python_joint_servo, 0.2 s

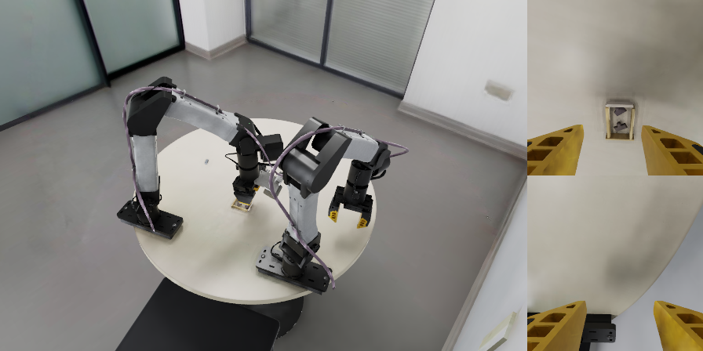R joints -26 86 52 -67 5 -28, 170 -329 76, -19 0 -98, 4 -100 -1, 56. L joints -58 100 65 -52 -1 33, 172 -34 64, 6 -4 -100, -100 2 -6, 49. Camera -507 -349 877, 66 27 -70, 38 -93 0
right.servo_j([-0.457, 1.495, 0.916, -1.170, 0.093, -0.483])
right.gripper.move(0.056)
left.servo_j([-1.015, 1.737, 1.138, -0.912, -0.024, 0.578])
left.gripper.move(0.049)

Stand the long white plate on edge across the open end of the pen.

left.servo_j([-1.005, 1.704, 1.131, -0.906, 0.006, 0.578])
left.gripper.move(0.050)
